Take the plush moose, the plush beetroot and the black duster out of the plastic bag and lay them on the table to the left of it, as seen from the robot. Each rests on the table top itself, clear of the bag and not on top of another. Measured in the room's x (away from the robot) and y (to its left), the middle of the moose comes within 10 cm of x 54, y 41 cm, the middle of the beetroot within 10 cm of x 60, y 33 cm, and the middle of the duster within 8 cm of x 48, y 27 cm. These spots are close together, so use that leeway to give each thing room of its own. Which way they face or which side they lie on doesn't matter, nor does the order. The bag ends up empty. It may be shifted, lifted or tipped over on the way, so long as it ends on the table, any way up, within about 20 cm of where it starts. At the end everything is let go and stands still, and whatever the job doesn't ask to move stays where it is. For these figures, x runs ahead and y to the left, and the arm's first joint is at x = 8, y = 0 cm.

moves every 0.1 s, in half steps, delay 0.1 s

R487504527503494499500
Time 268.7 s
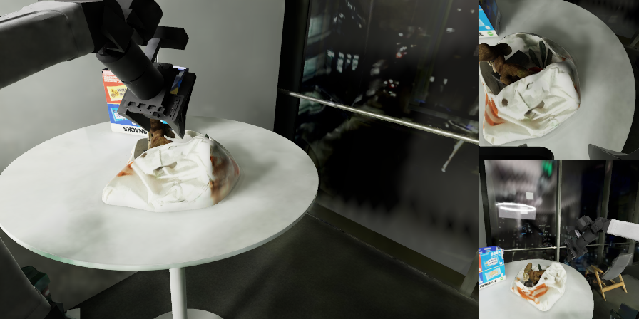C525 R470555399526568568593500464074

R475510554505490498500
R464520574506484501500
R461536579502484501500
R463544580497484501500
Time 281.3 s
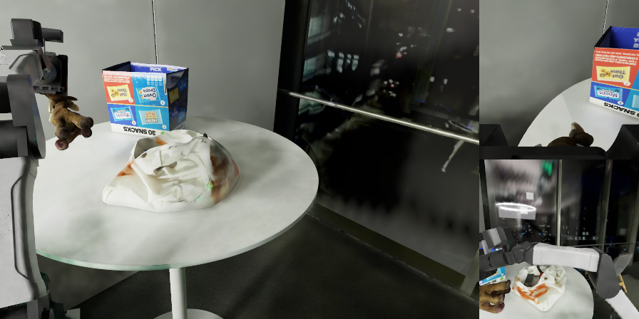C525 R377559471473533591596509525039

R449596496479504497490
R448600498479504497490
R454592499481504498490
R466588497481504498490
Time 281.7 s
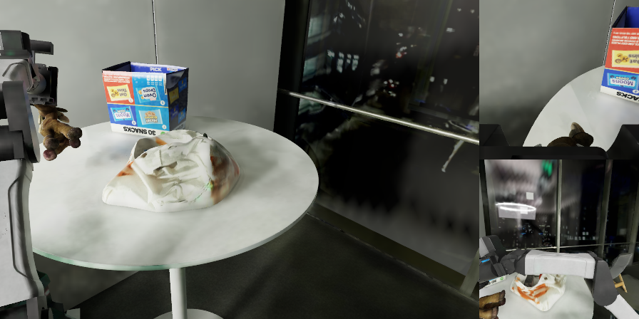C525 R369568470473539588596510525039

R478580499484504497490
R486572502486504496490
R488570501486504496490
R487572500486504496490
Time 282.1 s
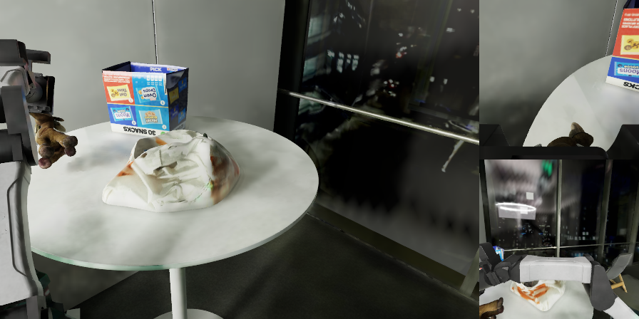C525 R368573470474542587596511524039

R485570500486502496490
R484570497486502496490
R484570497486502496490
R485570495485502495490
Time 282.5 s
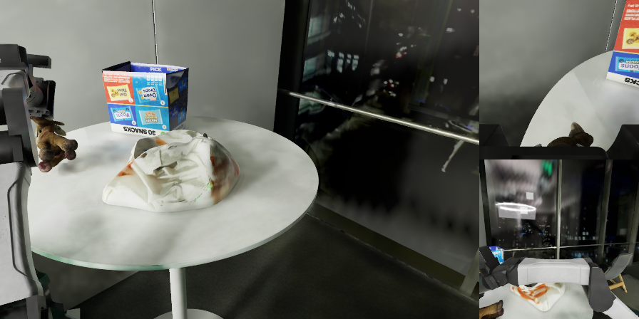C525 R367576470474543586597510523039

R485566495486502496490
R486560498488502497490
R488554497488502497490
R490552498490502498490
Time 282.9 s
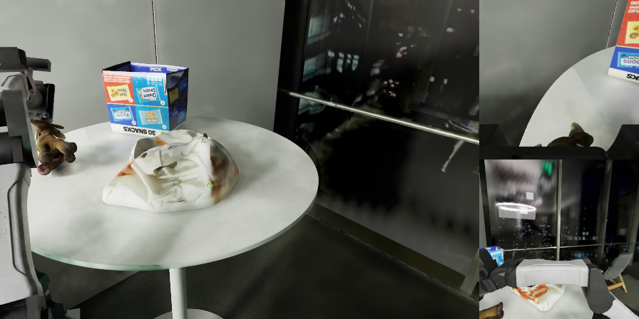C525 R367578470475545586597510523039

R490552498490502498490
R490552498490502498490
R490548498490502498490
R492538498493500497490
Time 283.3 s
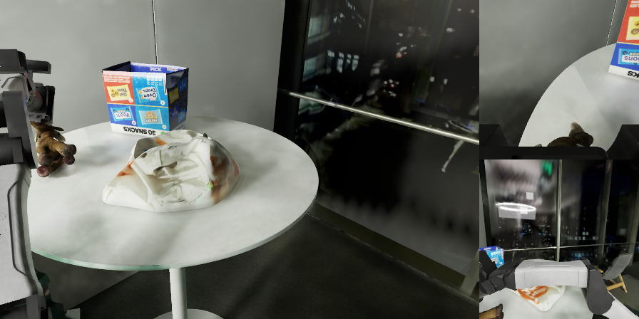C525 R366580470475546585597510522039

R493532497494500499490
R494528495494500499490
R494528495492498498490
R494528495492498498490
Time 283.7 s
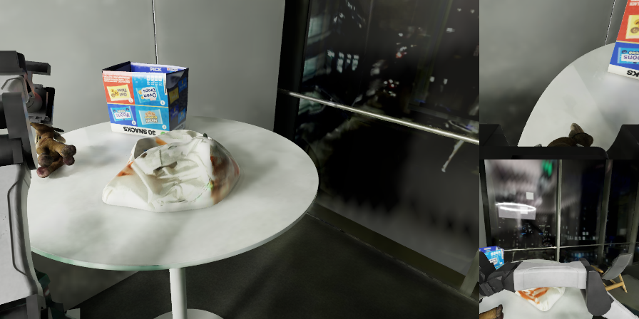C525 R366581470477546585597510521039

R495526496494498499490
R498522495494498499490
R500522496
R500520496
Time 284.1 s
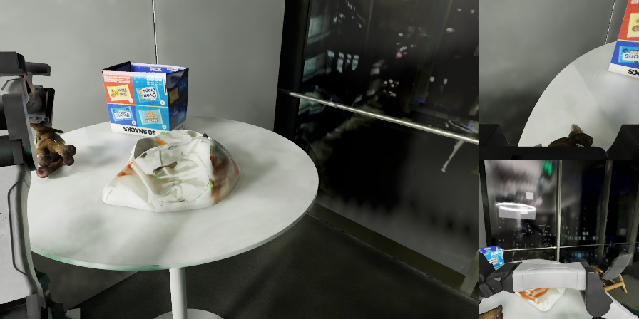C525 R366581470477547585597510521039

R500520496
R500518496
R500516496
R502514496
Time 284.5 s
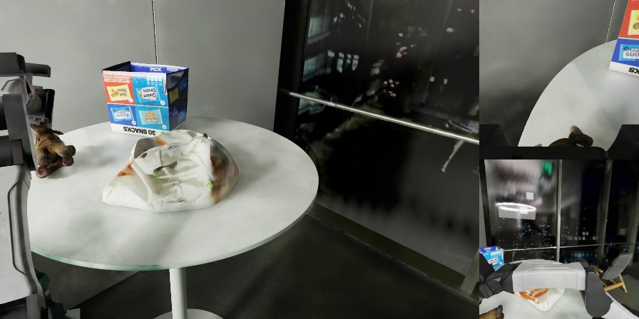C525 R365582470476547585597511521039

R503510499
R503508499
R504502502
R504498502
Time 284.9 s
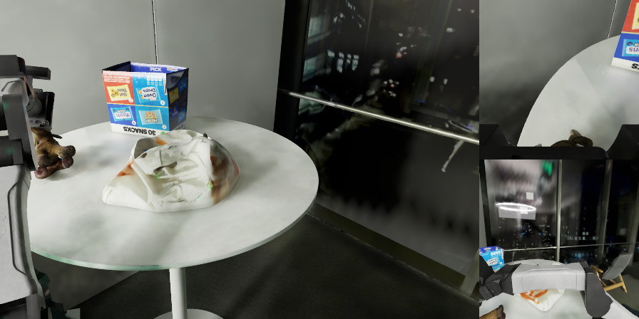C525 R365584469476549584597510522039

R503494503
R504492502
R504492502
R504490502
R504490502
R503490503
R503490503
R503490503503502499536
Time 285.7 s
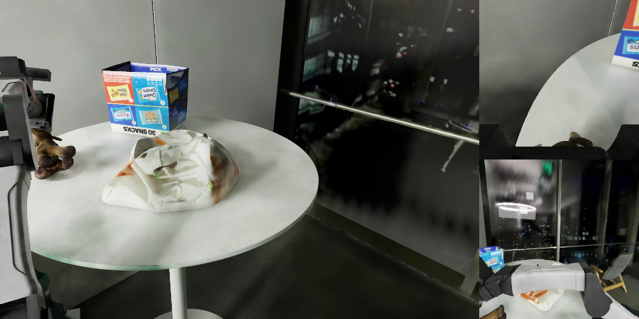C525 R365585469476550583597510522039

R501490503503502499536
R500486504504500502526
R500468504509500504500
R500458504509500504500
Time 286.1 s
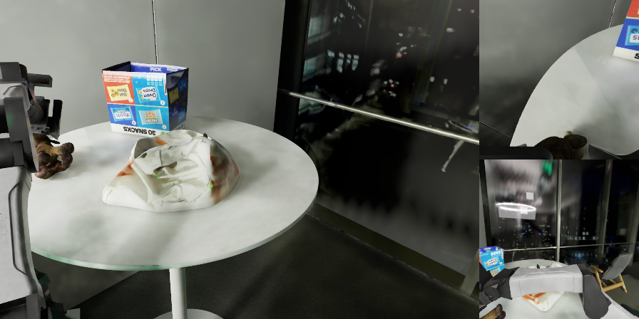C525 R365589469477553582597509522075

R501460503507500503500
R502458501507500503500
R507420481509500504500
R511380461509500504500
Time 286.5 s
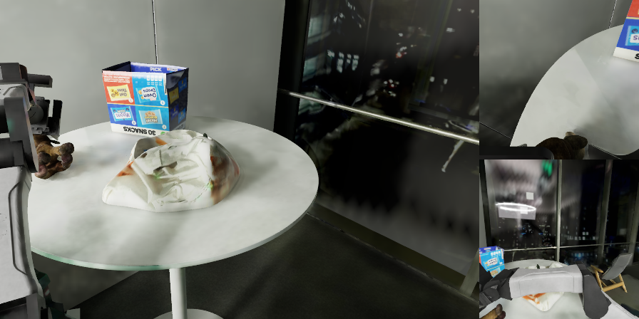C525 R365590469477553582597509522074

R538362451510510507500
R559356454511518510500
R580404471508530510500
R595460489501538512500
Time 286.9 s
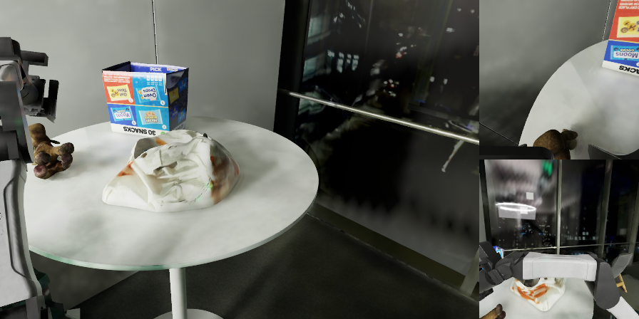C525 R370571462478549584598511519074

R589508504494536508500
R596528511492540507500
R597520510494542508500
R582504503498536510500
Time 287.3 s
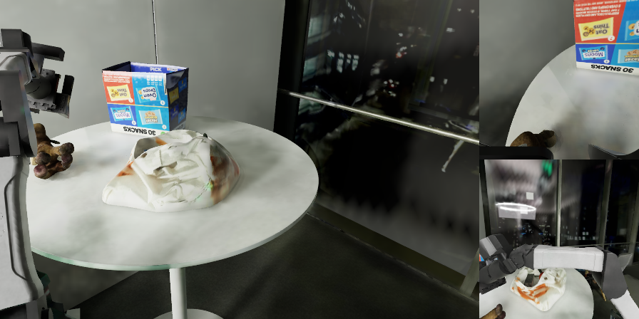C525 R384572462492551586599514500074

R587484503501538512500
R594476502503542512500
R584476499503538512500
R591486498501540512500
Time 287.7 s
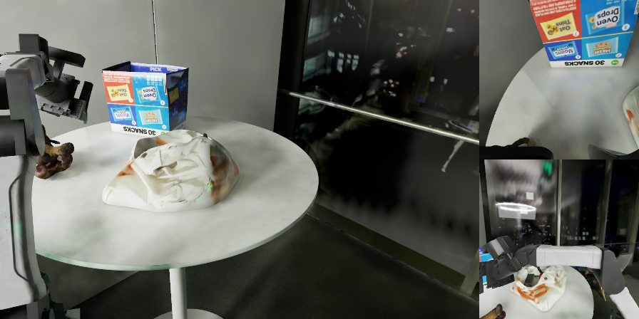C525 R394572464503551586597518485074

R596494498499540511500
R584498495498536510500
R589496497499538511500
R592494496499540511500
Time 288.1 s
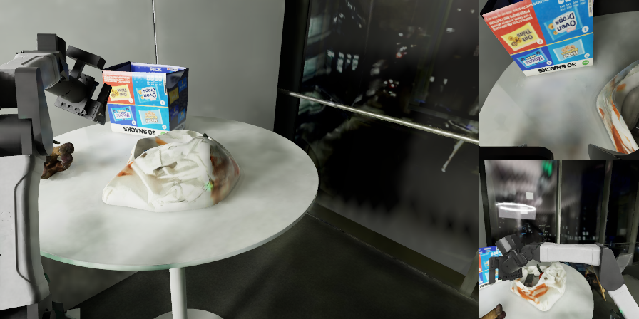C525 R407572464516553583592521468074

R580490498502536510500
R587486503504538511500
R590486506504540511500
R582484509505536509500
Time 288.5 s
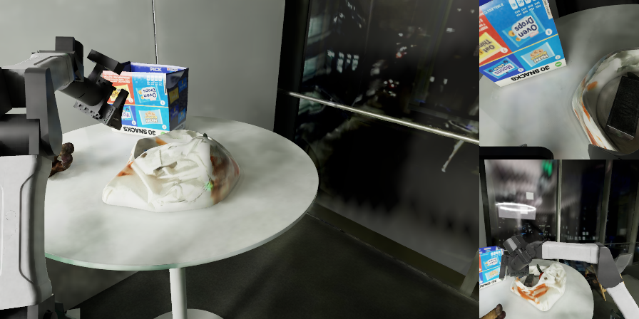C525 R419574463528557577585523452074

R586494520507538508500
R584522523504538506500
R582544523497536505500
R560544519497528503500
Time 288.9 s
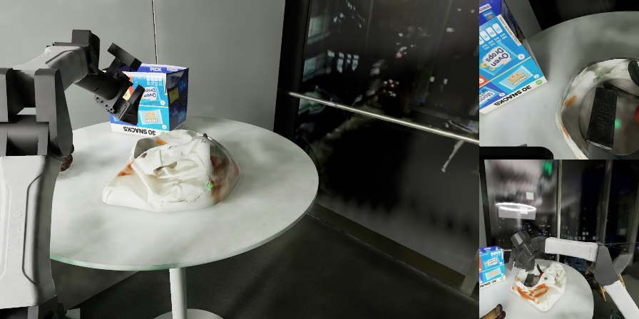C525 R431570465539555574575528439074

R551538519499524502500
R544526518502522501500
R543524517502520501500
R539526516502518501500
